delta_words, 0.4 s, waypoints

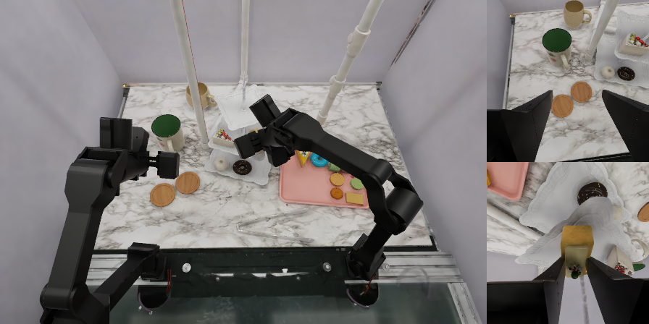R 50 665 461, -27 82 50, -88 0 -47, 22. L -240 594 342, 6 79 61, 100 0 -10, 62. Camera 850, 0 87 49, 100 0 0

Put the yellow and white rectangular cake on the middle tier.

R left 2 down 2 away 2 ccw 1 open 23 L right 0 tipaway 0 close 1
